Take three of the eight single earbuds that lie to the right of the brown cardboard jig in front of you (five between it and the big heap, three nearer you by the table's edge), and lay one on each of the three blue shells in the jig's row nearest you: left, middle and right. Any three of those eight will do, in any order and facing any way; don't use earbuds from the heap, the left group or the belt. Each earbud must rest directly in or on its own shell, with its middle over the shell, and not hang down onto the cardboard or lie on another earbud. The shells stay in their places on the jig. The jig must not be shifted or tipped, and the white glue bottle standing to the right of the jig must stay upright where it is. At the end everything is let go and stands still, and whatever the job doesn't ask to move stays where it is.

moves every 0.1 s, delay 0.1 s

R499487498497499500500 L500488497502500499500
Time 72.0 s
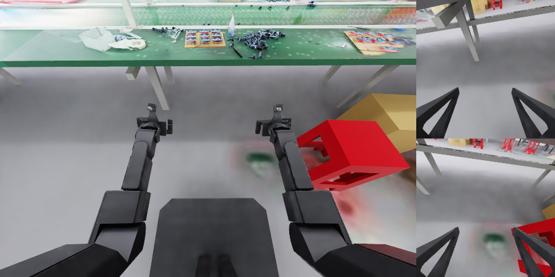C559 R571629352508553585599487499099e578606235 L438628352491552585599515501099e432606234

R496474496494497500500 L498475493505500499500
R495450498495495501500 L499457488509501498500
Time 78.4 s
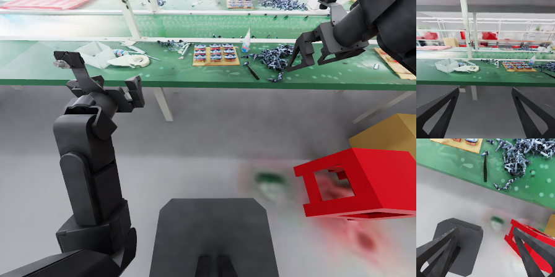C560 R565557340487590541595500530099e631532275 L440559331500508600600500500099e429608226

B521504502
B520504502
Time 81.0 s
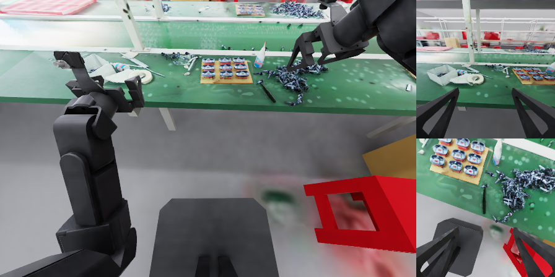C560 R566554335487590541595500531099e632529271 L441557326500508600600500500099e431606221

B520504502
B521504502
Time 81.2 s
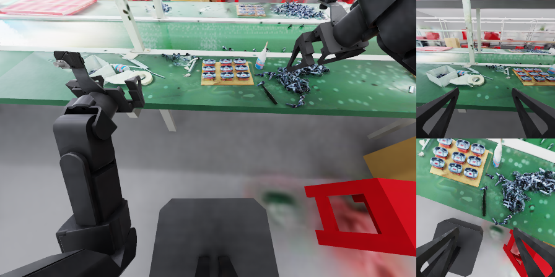C560 R566555339487590541595500530099e631530275 L440558330500508600600500500099e429607226

B521505502
B521505502
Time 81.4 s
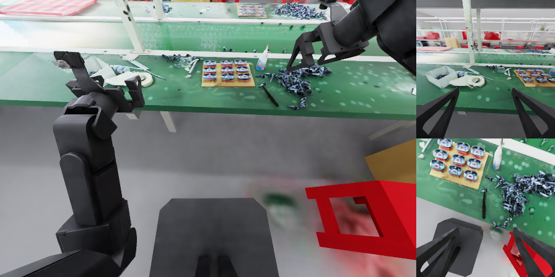C560 R566555341487590541595500531099e632530277 L440557332500508600600500500099e430606227

B521505502
B521504502
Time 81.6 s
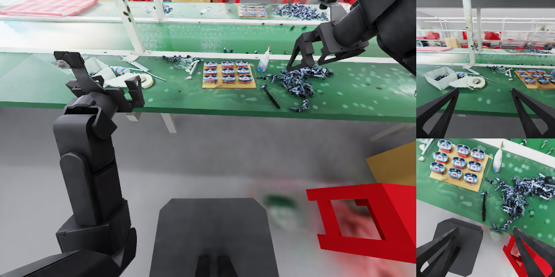C561 R565552337487590541595500530099e630527272 L439554329501508600600500499099e428604224

B521504502
B521504502
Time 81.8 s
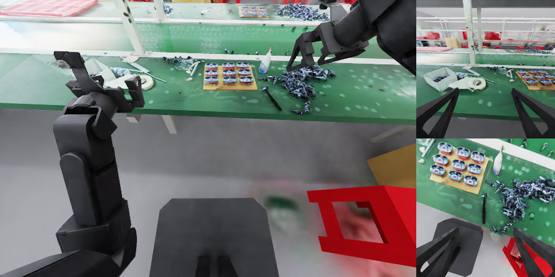C560 R566551343487590541595500531099e632526279 L441553333499508600600500501099e431602228

B521504502
B521504502
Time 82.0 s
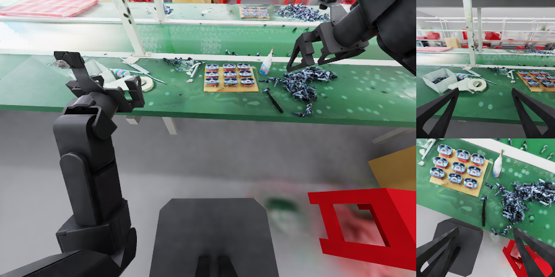C560 R568553339487590541595500530099e633528275 L443555331501508600600500500099e432605226

B520504502
B520504502
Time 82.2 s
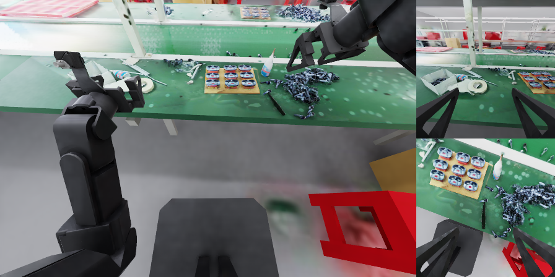C559 R564549342487590541595500530099e629525277 L439552333501508600600500499099e427601229

B520504502
B516503501
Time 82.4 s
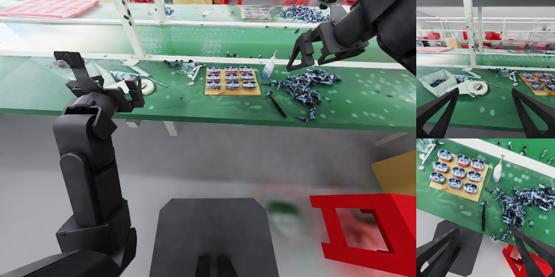C560 R562556343487590541595500530099e627531278 L436558334500508600600500500099e425608229

B511502501
B506502500
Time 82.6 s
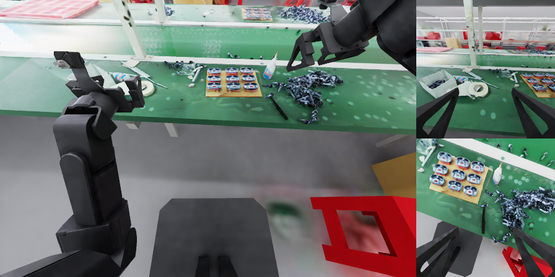C560 R564555337487590541595500530099e630530272 L439557329501508600600500499099e428606224

hold
hold
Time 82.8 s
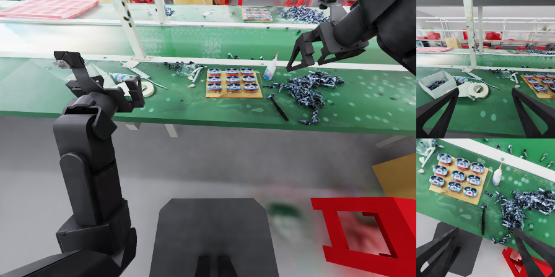C560 R565555337487590541595500530099e630530272 L439557328501508600600500499099e428606224

hold
hold
R509507497497505500460
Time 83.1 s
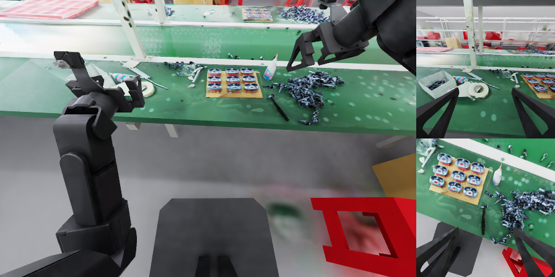C560 R565555337487590541595500530099e630530272 L439557328501508600600500499099e428606224

R518515493493510500460
R530527487488516500460
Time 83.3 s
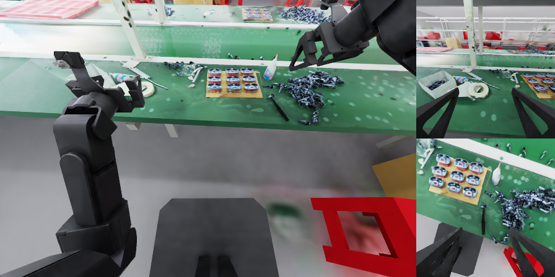C560 R566555336488591540597501526075e630530271 L439557328501508600600500499099e428606224

R540534483485520499462e512488484
R545537483484522499478e511488483
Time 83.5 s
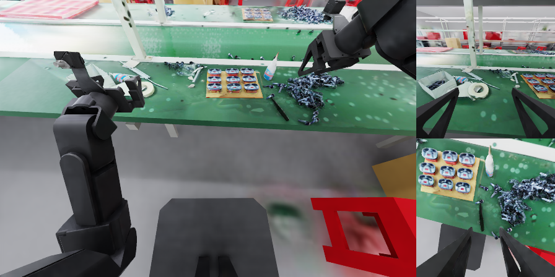C560 R569559334490593535598504518048e631529270 L439557328501508600600500499099e428606224

R546534484484523499493
R542532486485522499500
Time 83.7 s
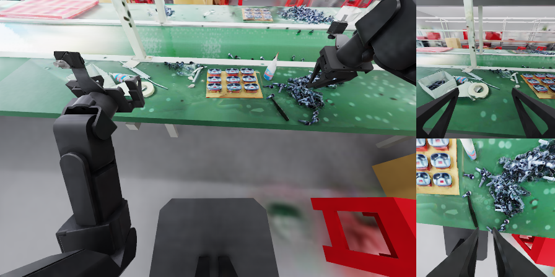C560 R579568330496597523600505499024e633527267 L439557328501508600600500499099e428606224

R538534486486521499500
R529533487488517499500
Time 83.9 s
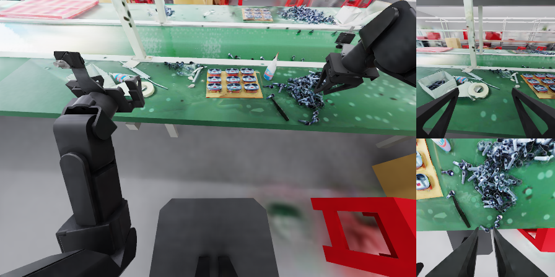C560 R586572328499599515599504484025e634526265 L439557328501508600600500499099e428606224

R522532489489513500500
R513528491491509500500e499495502
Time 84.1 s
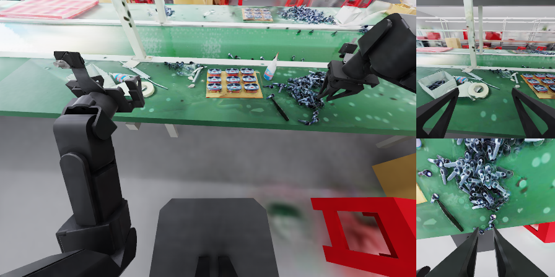C560 R589576327500599511597503476025e634526265 L439557328501508600600500499099e428606224

R509524493492508500500e498492505
R508509498496504498500
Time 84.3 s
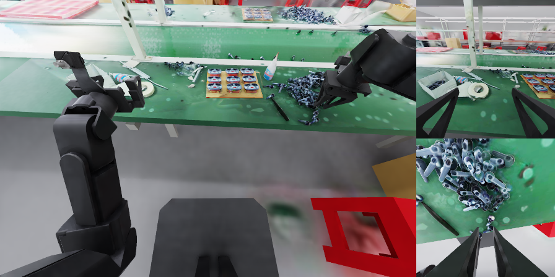C560 R591584324499600502595502469025e634526265 L439557328501508600600500499099e428606224

R506499504
R502501501
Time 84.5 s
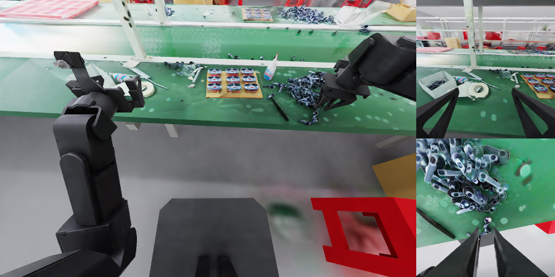C560 R592584324500600501594500467025e634525266 L439557328501508600600500499099e428606224

hold
hold
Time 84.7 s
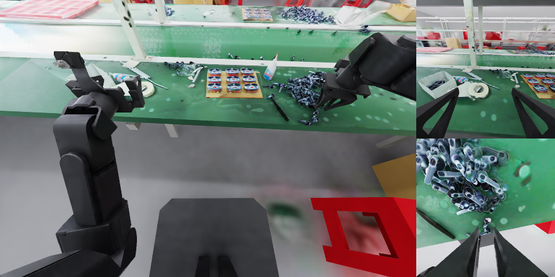C560 R593584324500600501594500466025e634525266 L439557328501508600600500499099e428606224

hold
hold
hold
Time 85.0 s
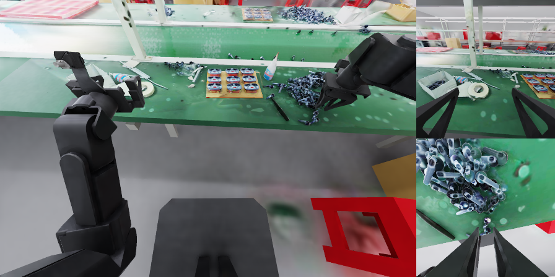C560 R593584324500600500594500466025e634525266 L439557328501508600600500499099e428606224

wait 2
R501508498
R501516497500499500500
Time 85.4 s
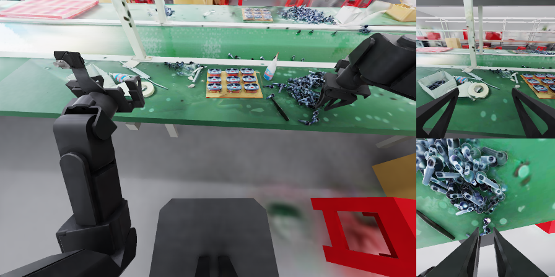C560 R593585325500600501594500466025e634525266 L439557328501508600600500499099e428606224

R501519496
R501521494e500500501
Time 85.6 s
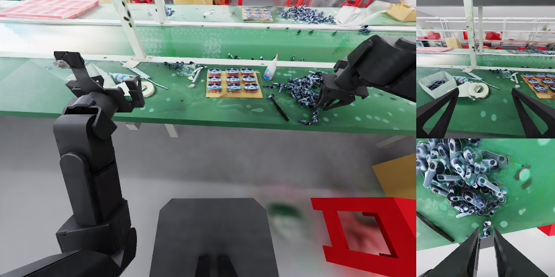C560 R593587325501600502594500467025e634525266 L439557328501508600600500499099e428606224

R500514497e499495502
R503507498
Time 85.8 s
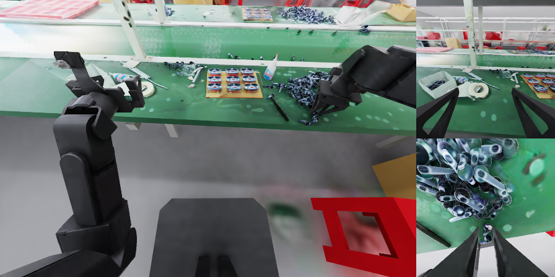C560 R593591324499600500594501466025e634526266 L439557328501508600600500499099e428606224

R502500503
R501499501
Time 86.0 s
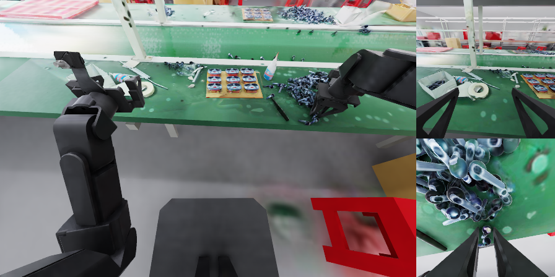C560 R593592324500600500594500467025e633525266 L439557328501508600600500499099e428606224

hold
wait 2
R500499500501500500483
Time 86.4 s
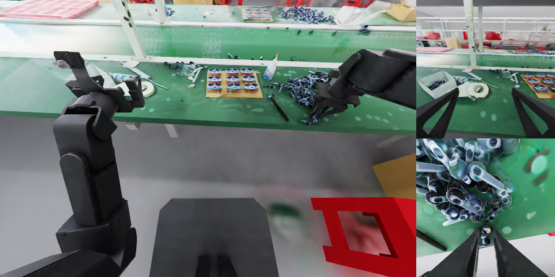C560 R593592324500600500594500466025e633525266 L439557328501508600600500499099e428606224

R501500500501500500483
R500500500500500500491
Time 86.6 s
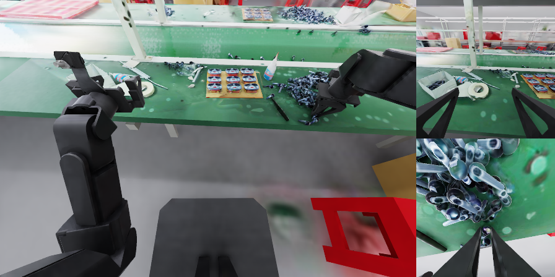C560 R593592324500600500594500466014e633525266 L439557328501508600600500499099e428606224

hold
hold
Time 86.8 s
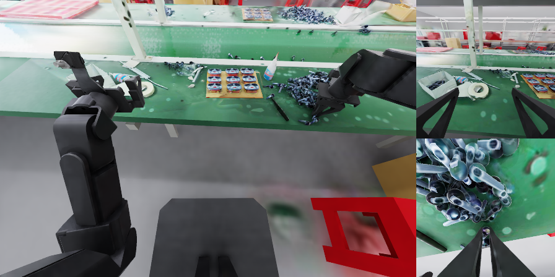C560 R593592324500600500594500467011e633525266 L439557328501508600600500499099e428606224

hold
R500494500
R501489500
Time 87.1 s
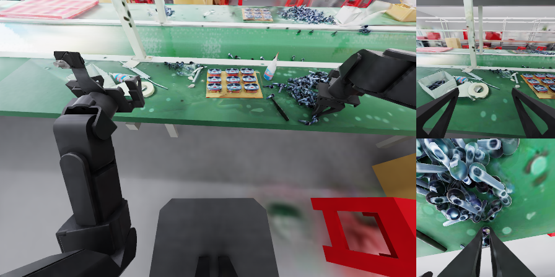C560 R593592324500600500594500467011e633525266 L439557328501508600600500499099e428606224

R501479502501496500500
R499473502501493500500
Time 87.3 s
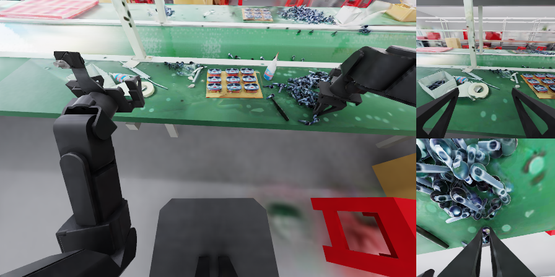C560 R593590324499600499594500467011e634524266 L439557328501508600600500499099e428606224

R485472507502484499500e495472508
R469474512501476499500e488471519
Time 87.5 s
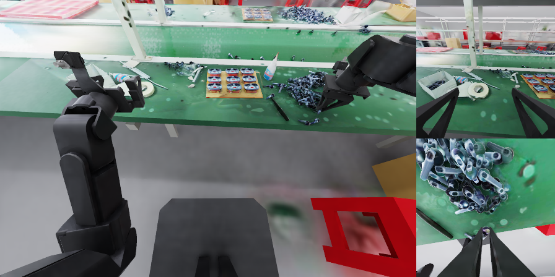C560 R592584324499600500596501473011e634520266 L439557328501508600600500499099e428606224

R454483517500471499500
R442496523501468499500
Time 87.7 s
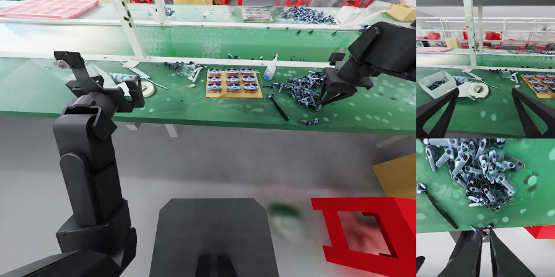C560 R587579326499600500599501490011e632515269 L439557328501508600600500499099e428606224

R439504522500468499500
R445501524500470499500e464488541
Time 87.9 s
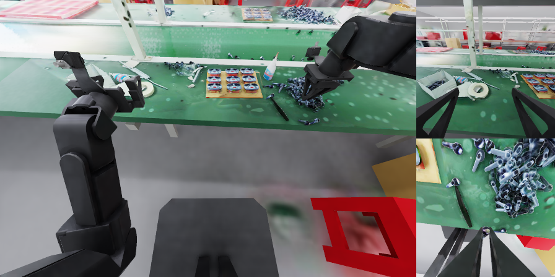C560 R575579330498600500599502514011e627514276 L439557328501508600600500499099e428606224

R447498526501471499500e461484540
R446497526501471498500
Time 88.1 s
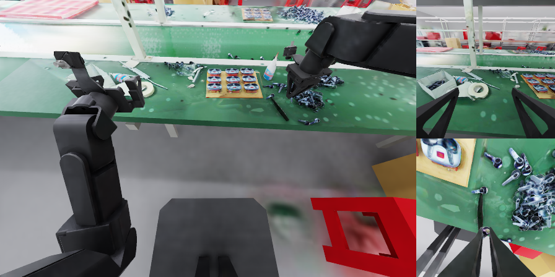C560 R567579333498600500595502531011e623513282 L439557328501508600600500499099e428606224

R445501525501470498500
R446503525501470498500
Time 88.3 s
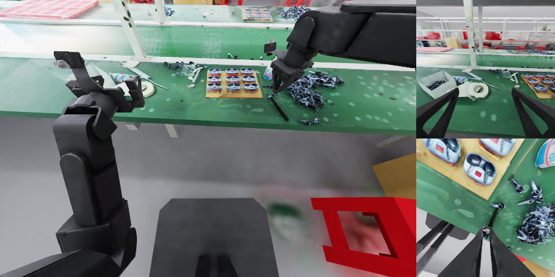C560 R553578338498600500583502555011e613511290 L439557328501508600600500499099e428606224

R446501526501472499500e447487533
R446500527501472498500e442484531
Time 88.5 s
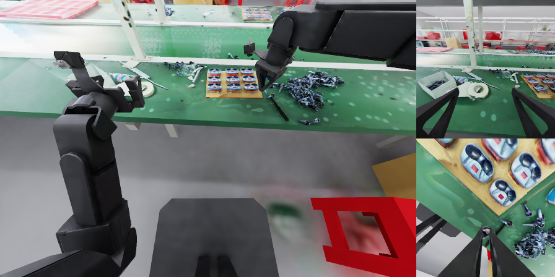C560 R542579342498600500569502573011e604510297 L439557328501508600600500499099e428606224

R447497527501472497500
R446499528501472499500
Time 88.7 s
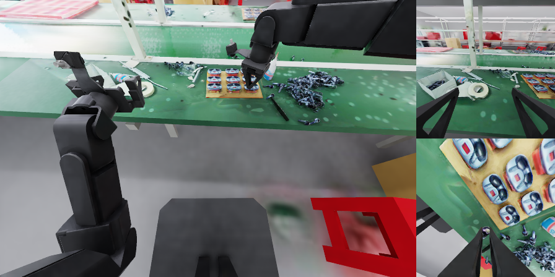C560 R535579345499600499556501583011e597508301 L439557328501508600600500499099e428606224

R448502528501473499500
R448504528501474499500e428498518
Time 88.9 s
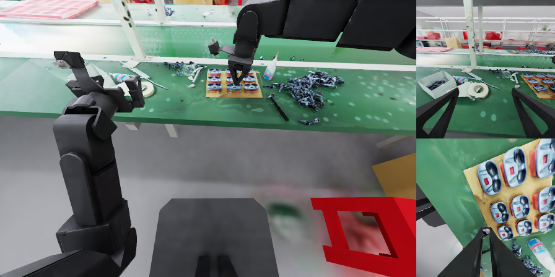C560 R524578349498600499535502594011e586507306 L439557328501508600600500499099e428606224

R456511523501479499500e433500513
R467516520502484496500
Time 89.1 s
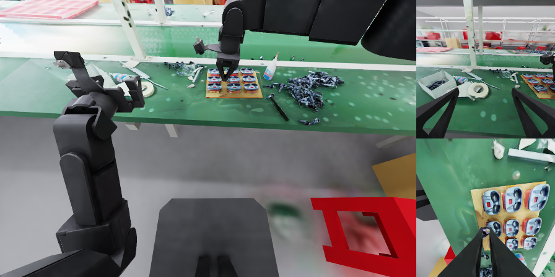C560 R513578354497600499514502599011e573507309 L439557328501508600600500499099e428606224

R482515515502489498500
R490519511501494499500
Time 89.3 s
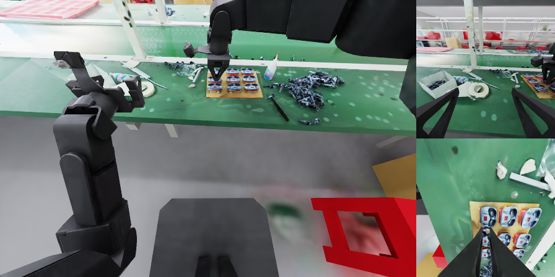C560 R506580356499600500500500600011e562507311 L439557328501508600600500499099e428606224

R497524501499497498500
R498523498
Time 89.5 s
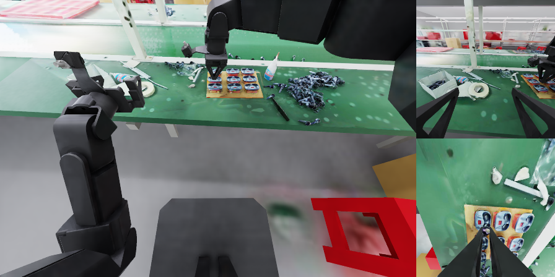C560 R504582360498600501495499600011e557509311 L439557328501508600600500499099e428606224

R496515496
R495510497
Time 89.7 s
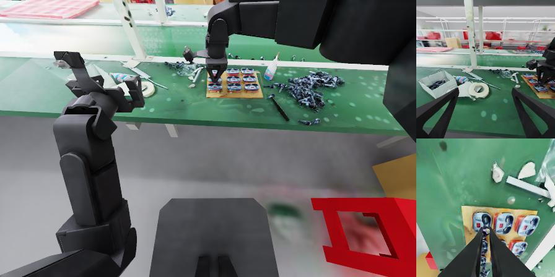C560 R505584360499600501495499600011e557510312 L439557328501508600600500499099e428606224

R495508497
R495508496
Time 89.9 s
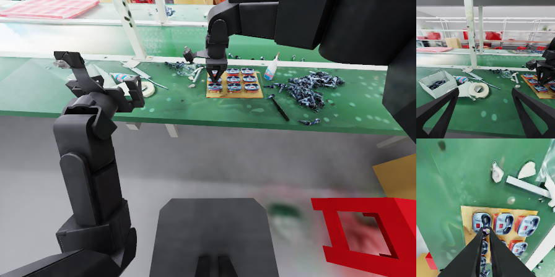C560 R505584360499600501496499600011e556510312 L439557328501508600600500499099e428606224

R495508496
R495508495
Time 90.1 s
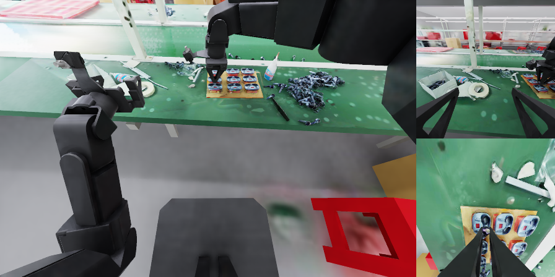C560 R504584360499600501496499600011e556510312 L439557328501508600600500499099e428606224

R496507496
R498505497
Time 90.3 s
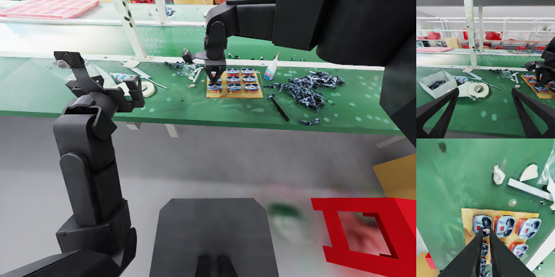C560 R503585359499600501495499600011e555511312 L439557328501508600600500499099e428606224

R500502499
hold
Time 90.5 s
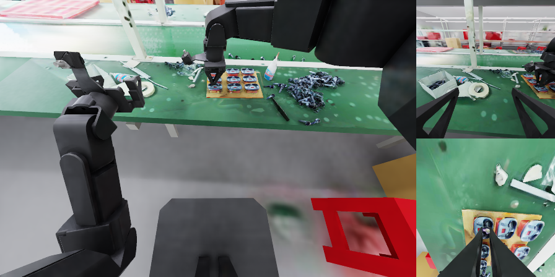C560 R503586359500600500495500600011e555511312 L439557328501508600600500499099e428606224

hold
R500501500500500500515
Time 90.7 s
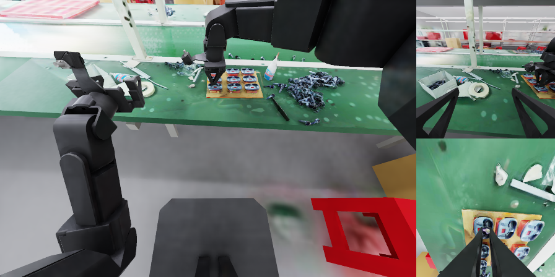C560 R503586359500600500495500600011e555511312 L439557328501508600600500499099e428606224

R499501500500500500515
R499501500500500500512
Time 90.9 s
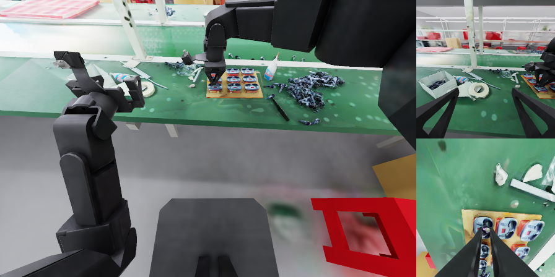C560 R503586359500600500494500600019e555511312 L439557328501508600600500499099e428606224

R500500500
R501500500
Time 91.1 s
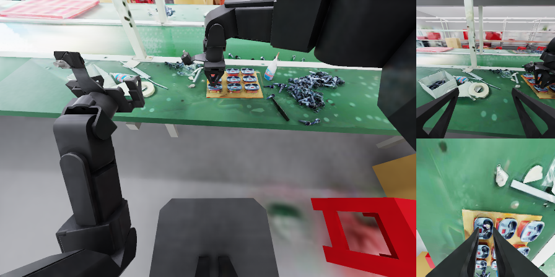C560 R503586359500600500494500600025e555511312 L439557328501508600600500499099e428606224

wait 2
R502493501
R501486500
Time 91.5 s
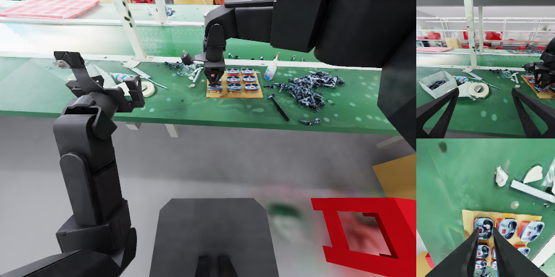C560 R503586359500600500494500600025e555511312 L439557328501508600600500499099e428606224

R511479502
R521475502502502502500
